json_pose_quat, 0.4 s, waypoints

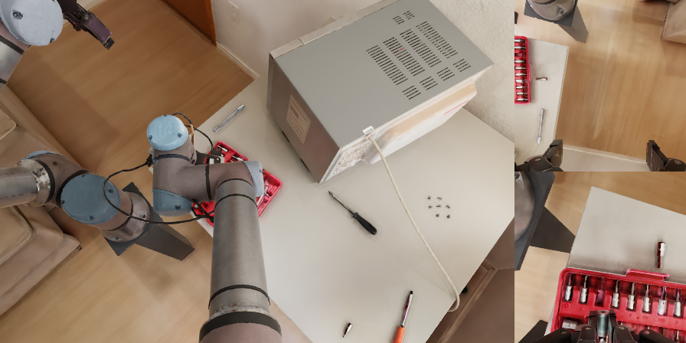R 221 222 72, -1 0 -100, 94 33 -1, 14. L 249 533 374, 18 4 -98, -22 97 0, 88. Camera 160 -116 928, 24 26 -93, 74 -67 0
{"right": {"position": [0.221, 0.222, 0.072], "rotation": [0.002, -0.580, -0.815, 0.002], "gripper": 0.014}, "left": {"position": [0.249, 0.533, 0.374], "rotation": [0.090, -0.112, 0.989, 0.010], "gripper": 0.088}}

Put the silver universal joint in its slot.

{"right": {"position": [0.228, 0.103, 0.072], "rotation": [0.002, -0.204, -0.979, 0.000], "gripper": 0.000}, "left": {"position": [0.250, 0.534, 0.374], "rotation": [0.091, -0.112, 0.989, 0.010], "gripper": 0.087}}
